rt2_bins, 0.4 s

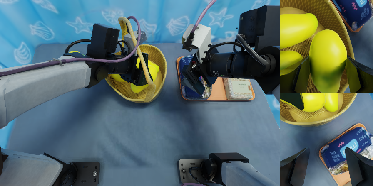R 281 -159 163, 47 55 -69, 83 -54 13, 69. L 315 -25 89, 29 -77 -57, -65 -60 47, 63. Camera 50 1 558, 39 -2 -92, -3 -100 1

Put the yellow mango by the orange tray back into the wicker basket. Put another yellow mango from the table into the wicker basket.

0 128 128 128 128 128 128 49 126 127 118 155 128 103 189
